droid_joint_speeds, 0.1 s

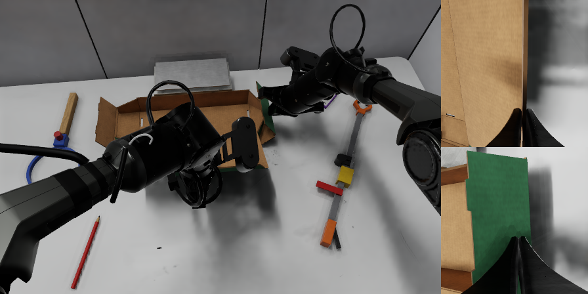R joints 6 123 -91 31 40 -7, 490 -174 69, 38 37 -85, -3 -91 -41, 0. L joints -46 112 -87 18 59 32, 320 -1 133, 33 -1 -94, -94 1 -33, 2. Camera 12 -8 677, 54 -6 -84, -10 -99 0

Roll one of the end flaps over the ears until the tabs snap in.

[-0.07, 0.14, 0.14, 0.51, -0.10, -0.51, 1.00, -0.03, -0.03, 0.06, 0.01, -0.02, -0.04, 1.00]
